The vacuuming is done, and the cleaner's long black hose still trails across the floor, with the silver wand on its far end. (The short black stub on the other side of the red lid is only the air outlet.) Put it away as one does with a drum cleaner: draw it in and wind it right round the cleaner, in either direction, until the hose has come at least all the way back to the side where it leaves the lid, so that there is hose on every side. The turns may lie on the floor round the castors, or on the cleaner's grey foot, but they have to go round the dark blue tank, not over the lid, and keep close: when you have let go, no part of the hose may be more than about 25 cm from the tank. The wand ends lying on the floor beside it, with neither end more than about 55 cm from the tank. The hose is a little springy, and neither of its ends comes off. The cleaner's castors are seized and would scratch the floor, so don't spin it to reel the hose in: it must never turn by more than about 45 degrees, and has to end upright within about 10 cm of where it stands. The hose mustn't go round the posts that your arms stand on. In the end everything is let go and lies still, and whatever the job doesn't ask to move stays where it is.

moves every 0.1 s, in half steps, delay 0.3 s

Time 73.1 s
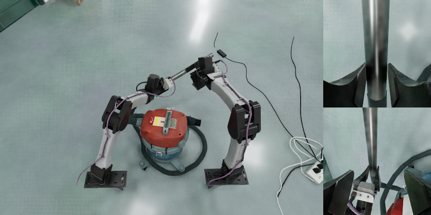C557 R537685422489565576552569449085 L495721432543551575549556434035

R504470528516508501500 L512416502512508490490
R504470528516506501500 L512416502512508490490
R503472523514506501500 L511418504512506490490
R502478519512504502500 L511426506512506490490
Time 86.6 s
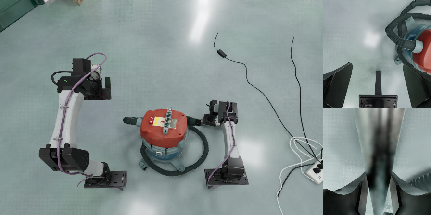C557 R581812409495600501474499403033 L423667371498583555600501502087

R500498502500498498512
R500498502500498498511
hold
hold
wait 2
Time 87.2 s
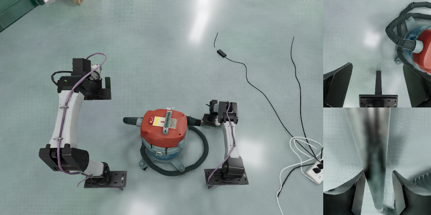C557 R581812409495600501475499403045 L423667371498583555600501502087

hold
hold
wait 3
R500482500
R500464500
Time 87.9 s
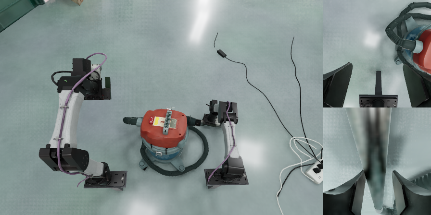C557 R581812409496600501475500403045 L423666371498583555600501502087

R502428498502500502512
R503390505502500500512
R510354522508500500516
R516332538512498501509
R530330533515494499512
R539340518513490499507
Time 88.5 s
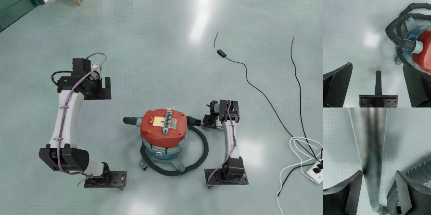C557 R581804404495600496475495403059 L423666371498583555600501502087

R555354501511484496511
R564364495511478494508
R571372494514474493510
R572376497514470491506
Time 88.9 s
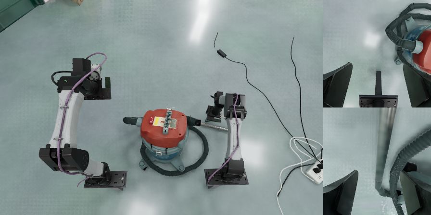C557 R585781409496600503480502402073 L423666371498583555600501502087

R562396499514472493506
R549414498512474492500
R528442496507482495500
R511462494505488497500
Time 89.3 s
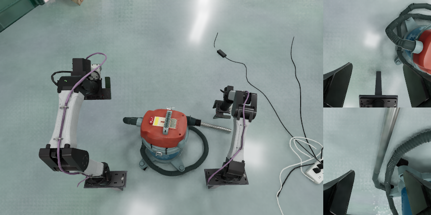C557 R596765409499600509491508401084 L423666371498583556600501502087

R505470497504494499500
R504470501506498499500
R503468505506500499500
R505468507506500499500
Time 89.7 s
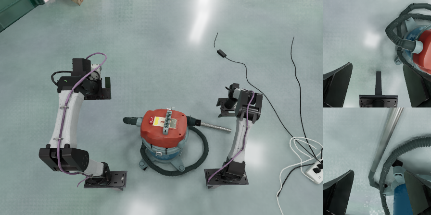C557 R599762408499600509499509400085 L423666371498583556600501502087

R504468511509500498500
R504476511506500499500
R503488505
hold
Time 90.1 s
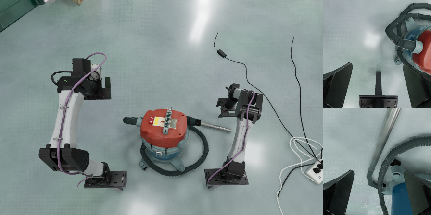C557 R599760408500599510500510401085 L423666371498583556600501502087

R502506502
R502506500
R502504502
R500504502
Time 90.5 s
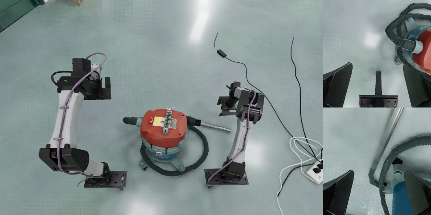C557 R600758408500599512500512401085 L423666371498583556600501502087

R500504502
R498504502
R498504502
R498504502
R498504502
R498504502
R500504502
R500504502
R498504502
R498504502
R500504502
R500504502
R498504502
R498506498
R498506498
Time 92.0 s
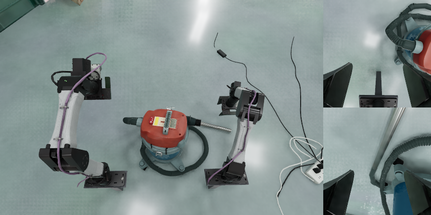C557 R600757409500599512500512401085 L422666371498583556600501502087

done
